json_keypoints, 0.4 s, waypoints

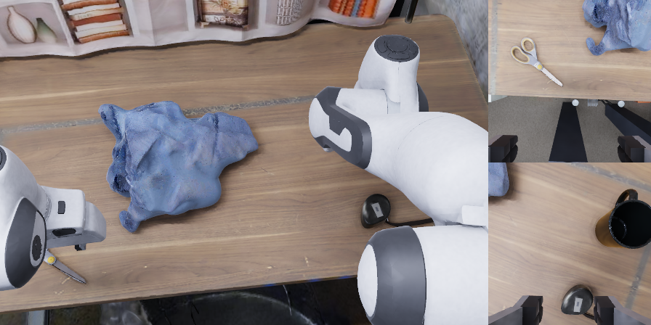R 514 -335 216, 1 -1 -100, 32 -95 1, 39. L 323 256 291, -4 0 -100, 2 -100 0, 78. Camera 2 -31 1127, 47 -6 -88, -12 -99 0
{"right": {"points": [512.8, -334.5, 336.0, 504.2, -307.2, 215.8, 523.0, -363.5, 216.3]}, "left": {"points": [327.3, 255.8, 410.8, 323.5, 206.8, 290.9, 321.7, 304.6, 290.9]}}

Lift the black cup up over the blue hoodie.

{"right": {"points": [603.2, -379.6, 274.9, 589.6, -353.2, 154.9, 616.9, -405.6, 154.9]}}
